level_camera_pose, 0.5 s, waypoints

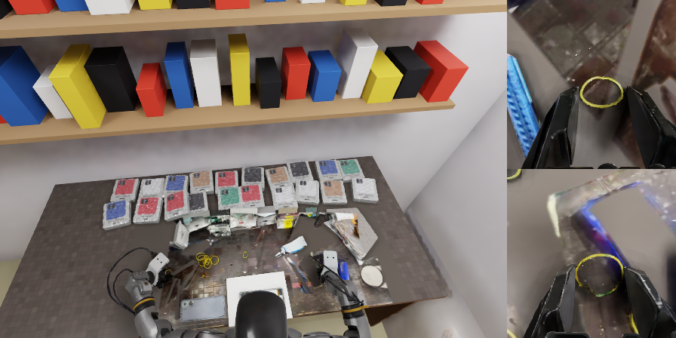R 274 1068 375, 4 81 59, 100 0 -7, 37. L -342 1068 357, 33 83 44, 80 0 -59, 34. Camera 1079, 0 77 64, 100 0 0
R569767344504581559600500493037 L414767339533583544580500441034

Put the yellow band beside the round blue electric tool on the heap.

R568765344505581558600500493035 L414765339534583544581499441032
